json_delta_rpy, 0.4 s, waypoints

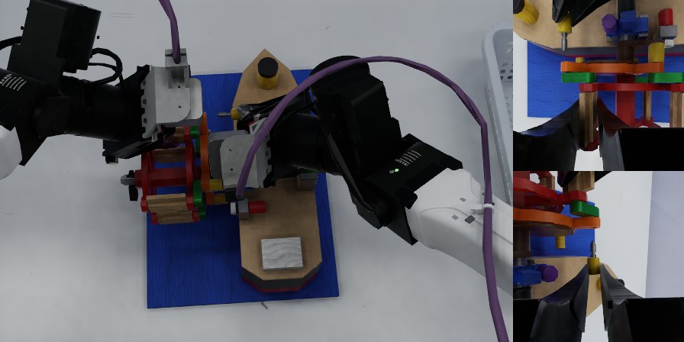R 354 19 155, 36 82 -45, 70 8 71, 12. L 329 103 153, 17 -75 -64, -98 -9 -15, 14. Camera 4 4 860, 37 0 -93, 2 -100 1

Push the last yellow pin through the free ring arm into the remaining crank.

{"right": {"position": {"x": -3.1, "y": 7.0, "z": 5.1}, "rotation": {"roll": 1.9, "pitch": 0.4, "yaw": 1.0}, "grip": 0.00}, "left": {"position": {"x": 5.7, "y": 0.0, "z": -2.1}, "rotation": {"roll": 0.1, "pitch": -1.5, "yaw": -0.5}, "grip": 0.00}}
